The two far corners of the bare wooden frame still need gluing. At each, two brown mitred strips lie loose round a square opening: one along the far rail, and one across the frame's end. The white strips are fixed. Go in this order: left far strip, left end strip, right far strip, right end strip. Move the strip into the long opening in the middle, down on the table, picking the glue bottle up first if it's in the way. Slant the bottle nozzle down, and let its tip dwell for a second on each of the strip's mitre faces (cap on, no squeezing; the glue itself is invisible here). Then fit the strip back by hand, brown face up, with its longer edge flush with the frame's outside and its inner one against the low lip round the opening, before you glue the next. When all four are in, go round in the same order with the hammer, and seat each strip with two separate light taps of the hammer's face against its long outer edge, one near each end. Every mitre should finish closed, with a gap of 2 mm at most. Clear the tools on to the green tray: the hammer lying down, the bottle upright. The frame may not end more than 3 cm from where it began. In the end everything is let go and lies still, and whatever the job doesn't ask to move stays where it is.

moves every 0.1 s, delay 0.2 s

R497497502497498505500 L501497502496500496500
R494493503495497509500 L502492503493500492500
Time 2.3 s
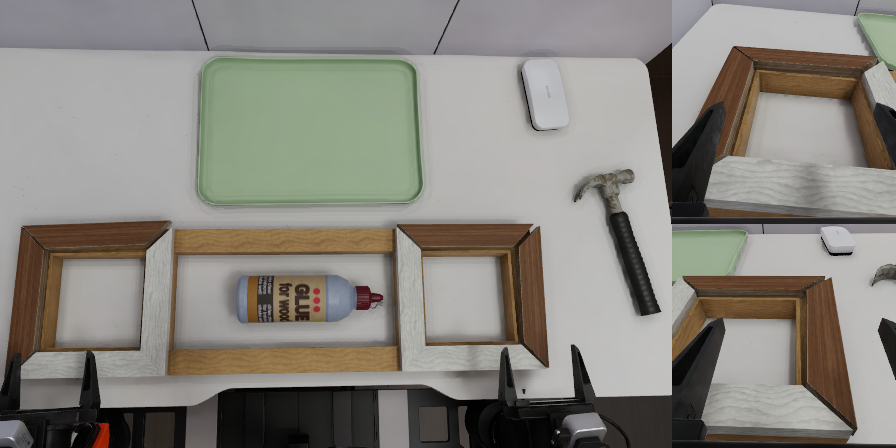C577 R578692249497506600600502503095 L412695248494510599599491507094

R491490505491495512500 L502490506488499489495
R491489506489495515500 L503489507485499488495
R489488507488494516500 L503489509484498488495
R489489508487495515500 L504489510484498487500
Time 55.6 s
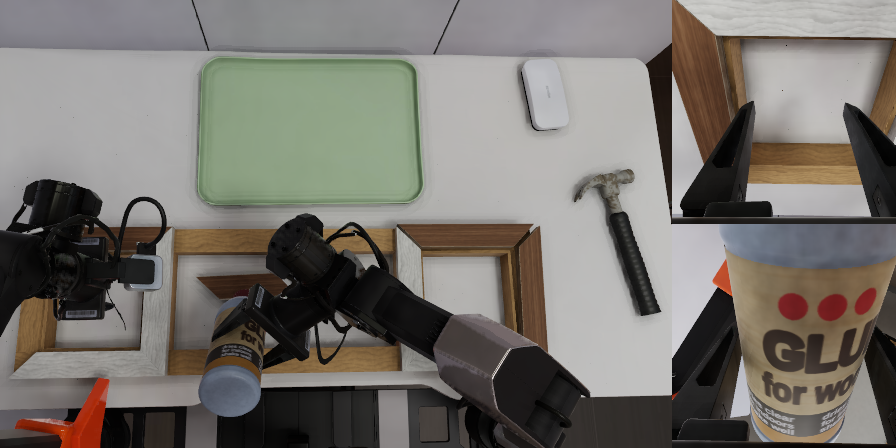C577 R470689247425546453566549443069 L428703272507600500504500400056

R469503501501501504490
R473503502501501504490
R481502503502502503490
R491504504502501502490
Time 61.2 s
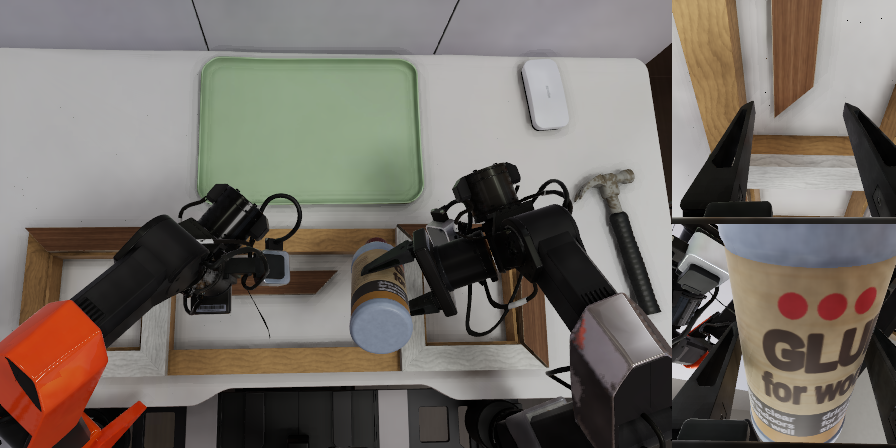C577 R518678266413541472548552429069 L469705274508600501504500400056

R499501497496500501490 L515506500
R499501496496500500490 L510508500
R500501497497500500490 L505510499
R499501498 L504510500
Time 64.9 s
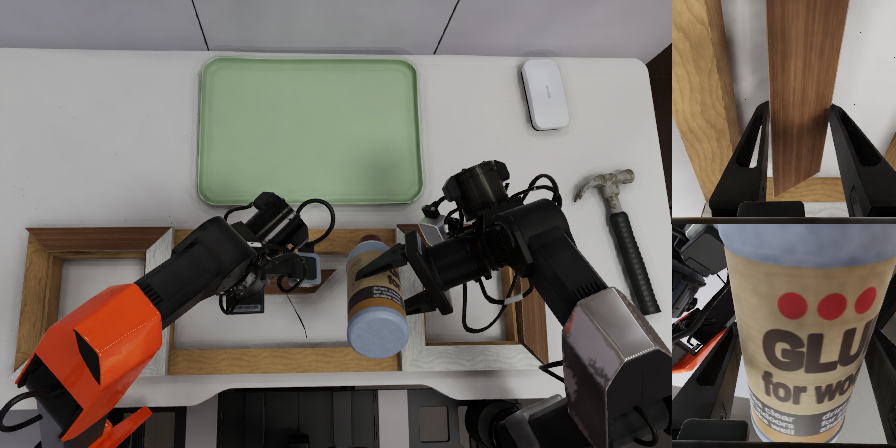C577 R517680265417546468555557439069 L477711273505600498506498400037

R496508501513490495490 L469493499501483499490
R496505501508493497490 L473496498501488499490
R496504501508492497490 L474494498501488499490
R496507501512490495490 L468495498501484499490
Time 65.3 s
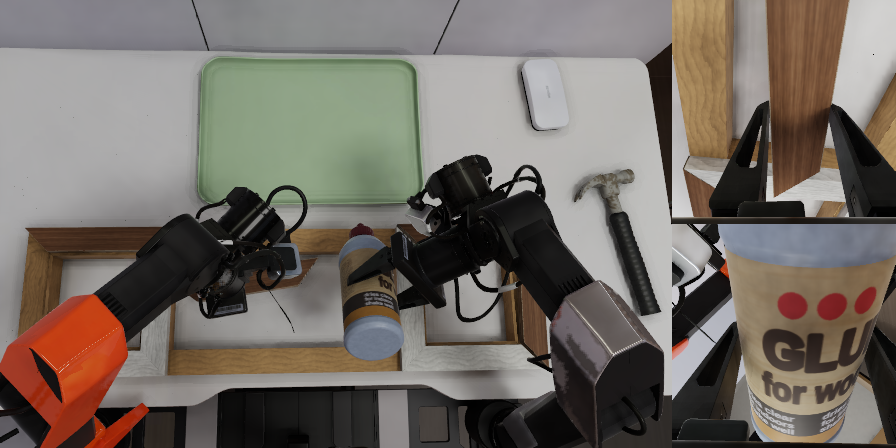C577 R515682266423554466564562454069 L471706273505600499519498402037

R497505501509493497490 L474495498501488499490
R497505500509492497490 L474494498501488499490
R497507501512489496490 L469496498501483499490
R496504501508492497490 L475497498501487499490
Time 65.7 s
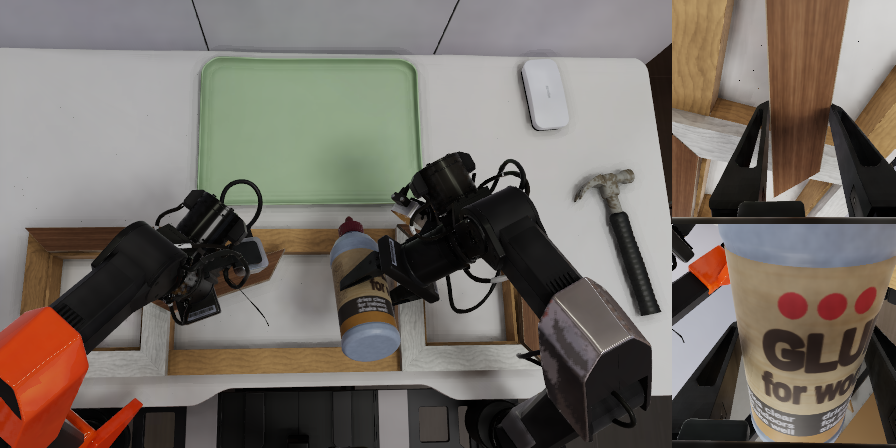C577 R513684266429561465570565469069 L460706271505600499535498406036

R496505501508492497490 L474496497501488499490
R497507502512488496490 L468496498501484499490
R498505501508492497490 L475496498501487500490
R497505501508492497490 L475496497502487500490
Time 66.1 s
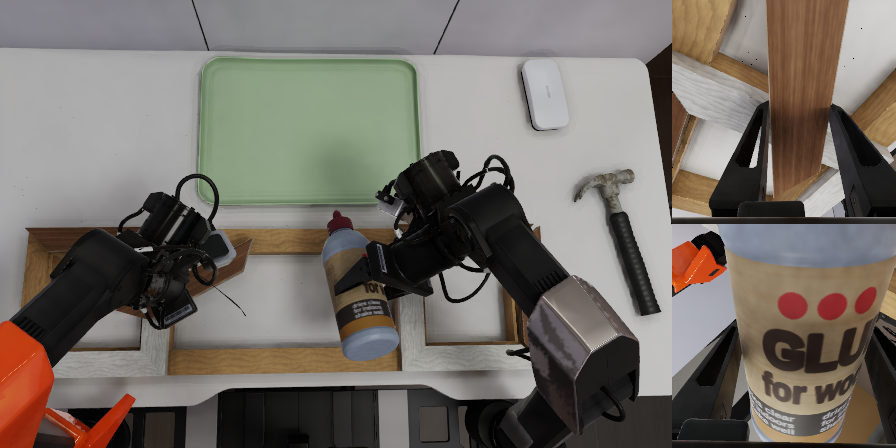C577 R512686266435568465575565487069 L451705270505600501551498414036

R497507502511488496490 L468497497501484499490
R497504501508491497490 L475497497501488499490
R497505501508491497490 L475496497501487500490
R498507502511488496490 L468497497501483500490
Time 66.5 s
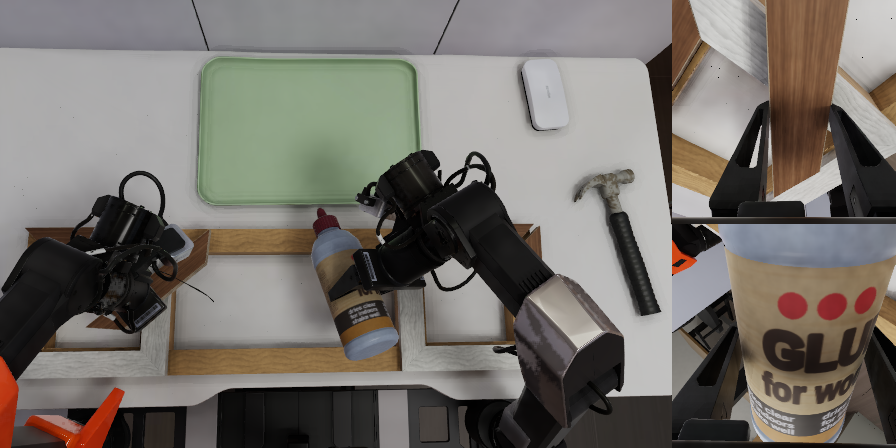C577 R510688266443575466577563510068 L438705268504600502569499428036

R497505501508491497490 L475498498501487499490
R497505501508491497490 L475497497502487499490
R498507502511487496490 L469497496502484500490
R498504501507491497490 L475497497501488500490
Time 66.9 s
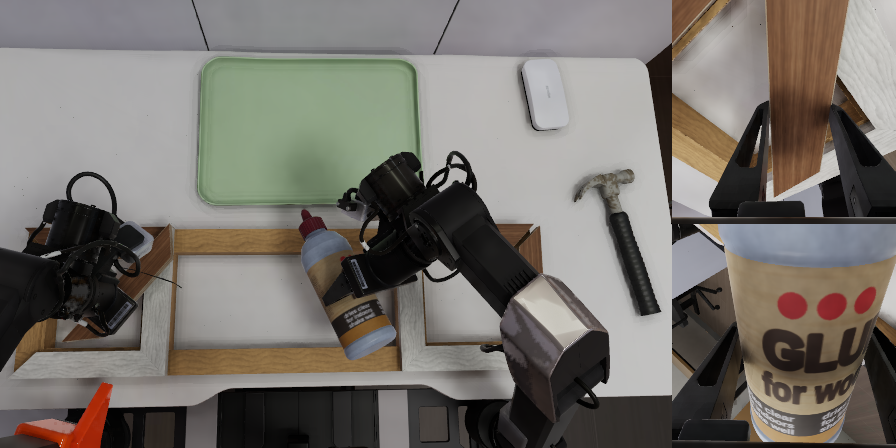C577 R509691266450580467576559527068 L428705267504600502581498441036

R497505501507491497490 L475497497501487500490
R498507503511487496490 L468498496501483500490
R498505502508491497490 L475498497501487500490
R497504501507491497490 L475498497501487500490
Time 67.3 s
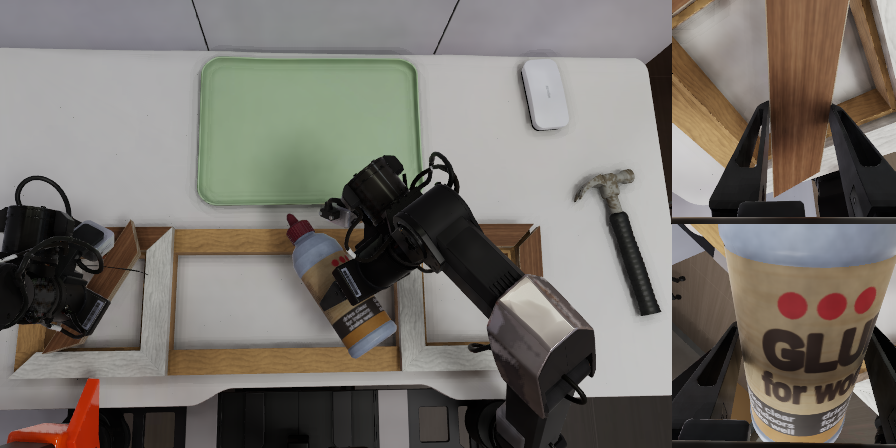C577 R508693266458585470572552545068 L418705266503600504591499458036

R498506502510487496490 L468498496501484500490
R498504502507490497490 L476498496501487500490
R498505502507490497490 L476498496501487500490
R499506503510487496490 L469499496501484500490
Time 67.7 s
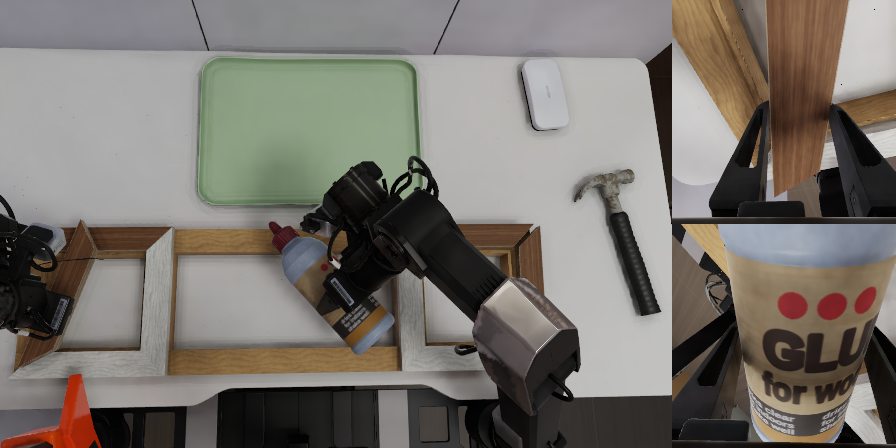C577 R506695266465589473565545561068 L407705264502600504597499476036

R498504502508491497490 L475499497501487500490
R498504502508490497490 L477503498501488500490
R499505503510486496490 L475507498501487501490
R498504502507491497490 L481506498500491501490
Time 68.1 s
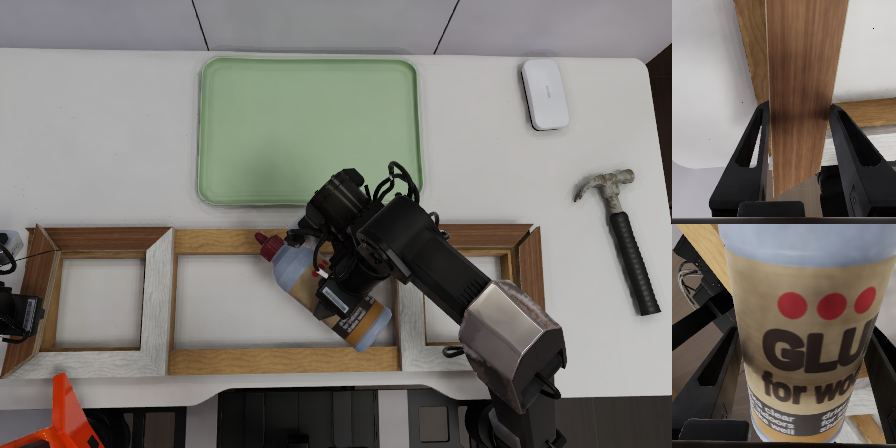C577 R505697266471593476556537574068 L398705262501600506600499493036

R498504502507490496490 L492511498500496500490
R499505504509488496490 L497516499
R498504503507490497490 L498515498
R498505503508488496490 L499507498
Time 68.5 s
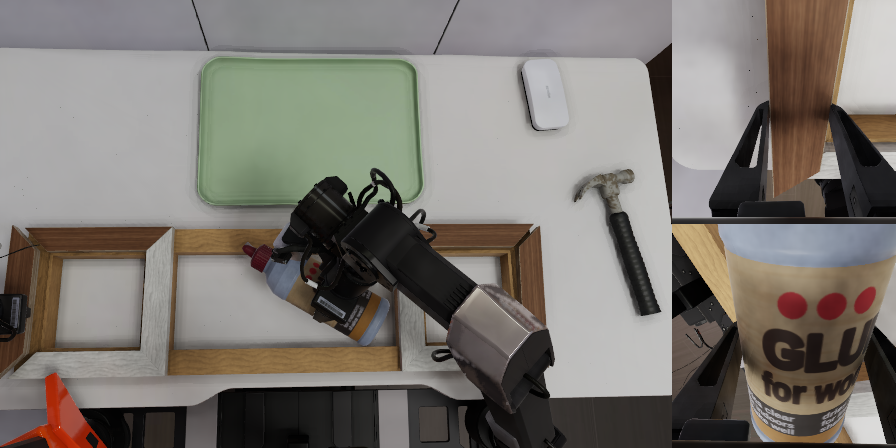C577 R504699266477595481546528584068 L392707262500600507600500503036

R498506504510485495490 L499501499
R497506503510484495490 L498499500
R497506502510484495490
R499503503507490496490
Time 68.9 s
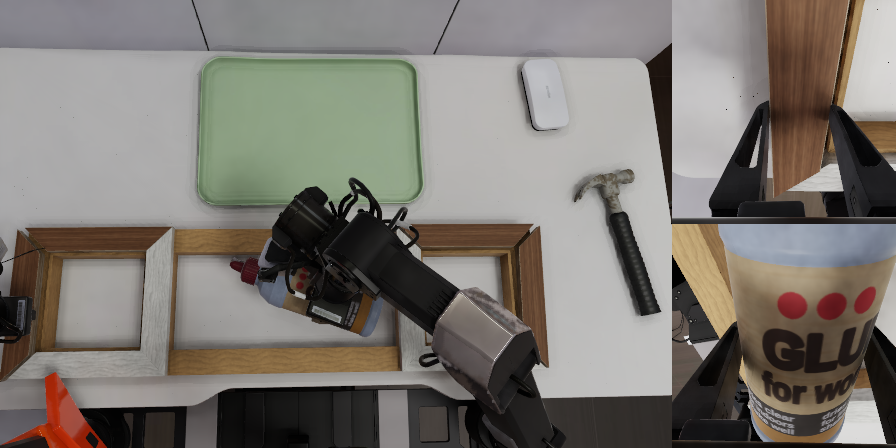C577 R502701266484598487528517595068 L392711261500600506600500503036

R499503503507491496490
R499504505509488496490
R499503504507490496490
R499503503506492496490
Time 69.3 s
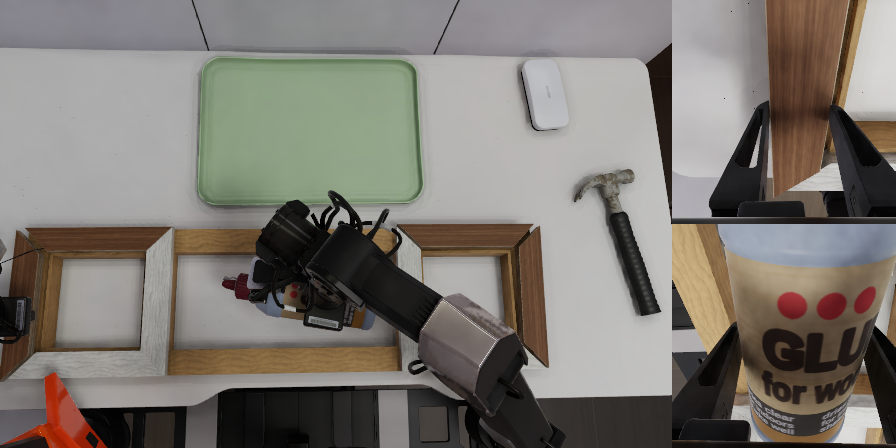C577 R501703266490599493511508599068 L392711261500600506600500503036

R500502505507492496490
R500500504505495498490
R501499504503498499490
R502498505503500499490
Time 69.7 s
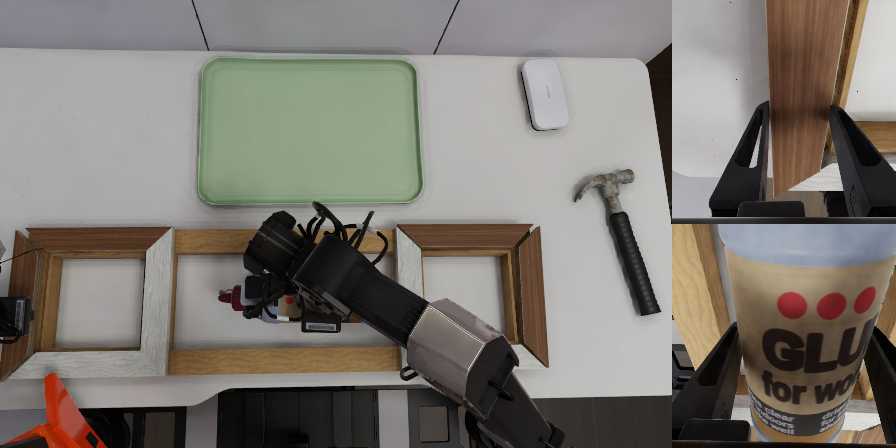C577 R500705266494600498500502600068 L392711261500600506600500503036

R503498505503500499490
R503498505503500499490
R503498505503500499490
R502498503
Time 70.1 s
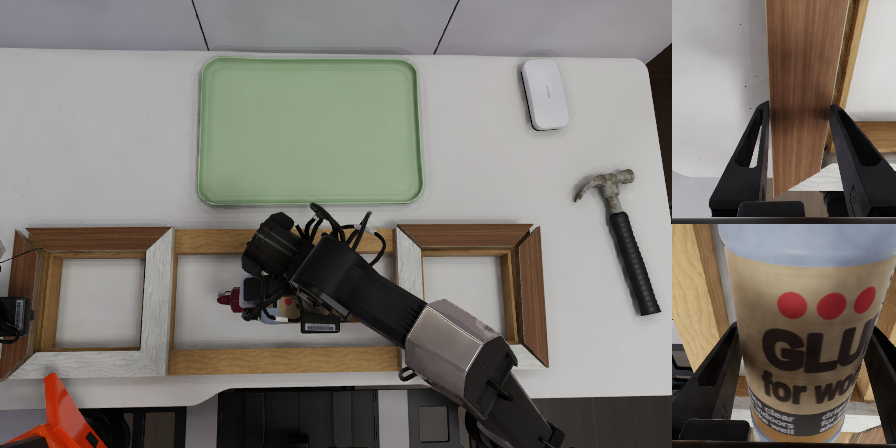C577 R500705266494600498498502600068 L392711261500600506600500503036

R501498502
R501498501
hold
hold
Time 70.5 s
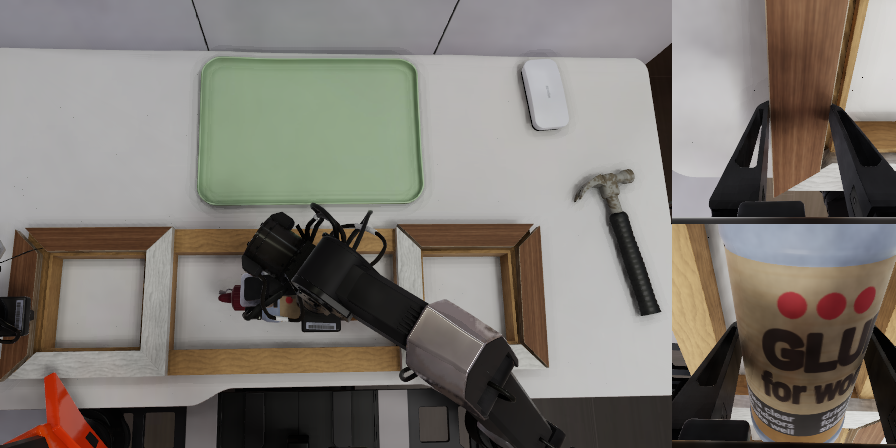C577 R500705267495600500498500600068 L392711261500600506600500503036

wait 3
R500512500 L502502499
R500523500500500501490 L504504498
R501526499 L507504498
R502521499 L508502498
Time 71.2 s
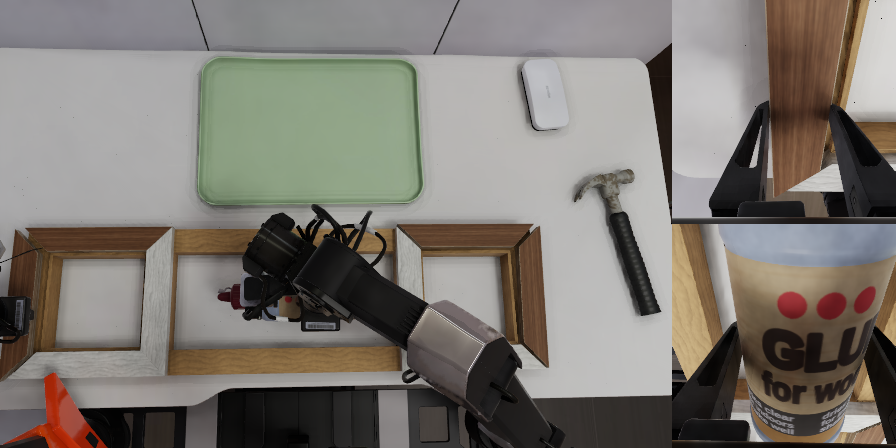C577 R500707267494600501498499600068 L392711261500600507600500504036

R501515499 L507501500
R501511500 L507501501
R501506500500501500527 L506501502
R500503500500501500527 L505501502
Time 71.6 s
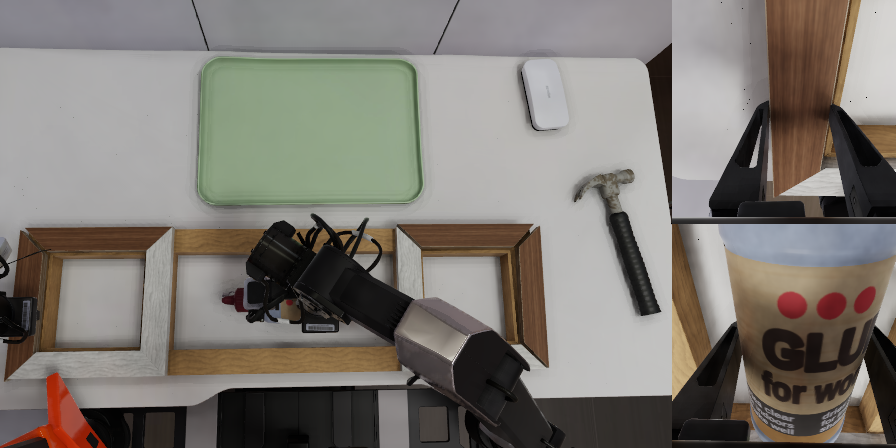C577 R500715267494600501498499600068 L393712261499600507600501504036

R501503499499500500520 L505500502
R502506498 L504500501
R502492498 L503501500499500499521
R502478499 L503501499499500499521
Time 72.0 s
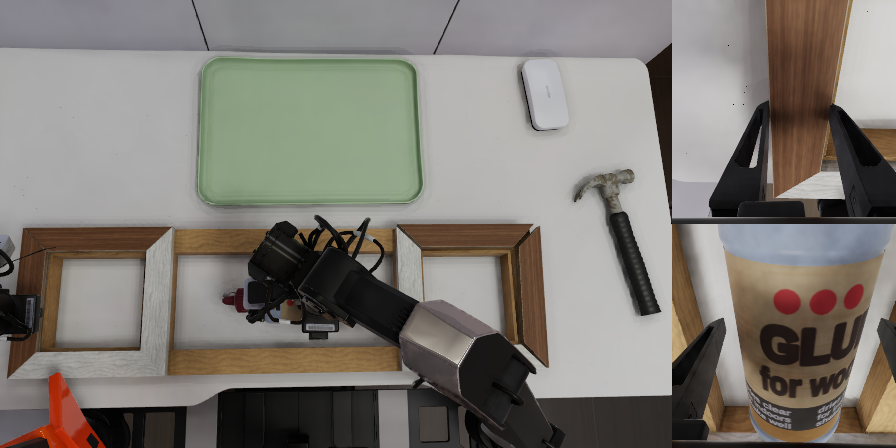C577 R500714267491600503498497600094 L394712262498600507600501504036

R499481501 L503501499499500499516
R502482502499505500500 L502501500
R508478501498510498500
R510484504498515499500 L500486499
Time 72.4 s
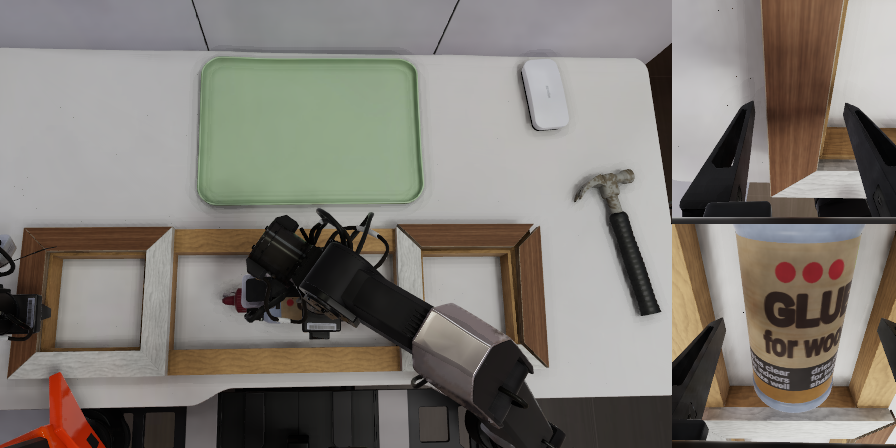C577 R500706267491600503499497600094 L395712262499600507600501504056

R512496506498518500500 L499470498500499499500
R510503503497511499500 L498476501
R509504502497510499500 L512487502503492500500
R510503502497514499500 L529493501502486498500
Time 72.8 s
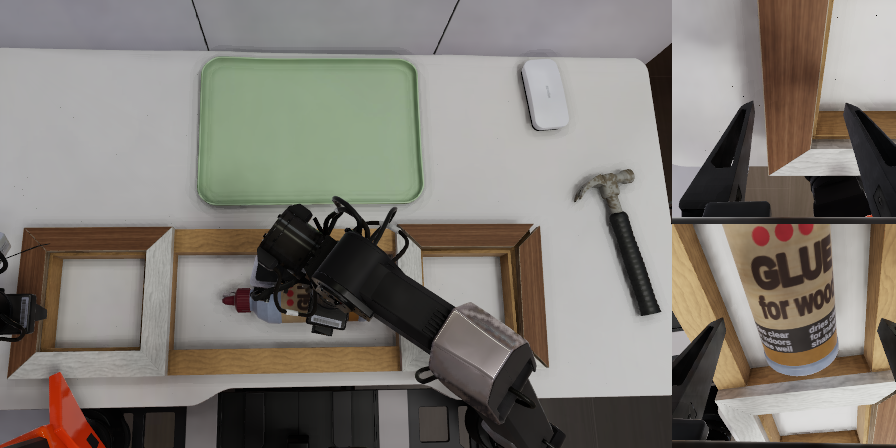C577 R504700269492600502519499598094 L395706262501600505600499504056

R510503503498512499500 L528494500502491498500
R510503503498512499494 L528496499502492498507
R511503503497515499494 L533498499501487497507
R510503503498512499500 L529499500501491498500
